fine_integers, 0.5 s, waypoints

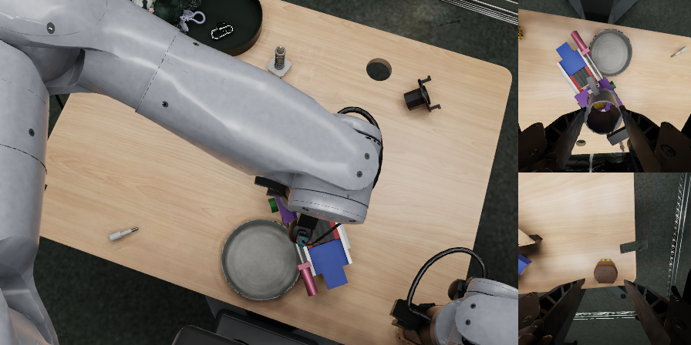R 177 -213 79, -1 0 -100, -13 -99 0, 60. L 299 29 189, 13 9 -99, -10 99 8, 51. Camera 93 23 937, 27 9 -96, 33 -95 0
17665,-21319,7858,-31317,2052,148,5978,29943,2948,18896,-1423,29964,1277,5075

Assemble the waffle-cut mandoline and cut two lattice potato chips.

17654,-21322,7866,-31321,2040,152,6056,31277,1756,17736,-3209,29694,1279,1026
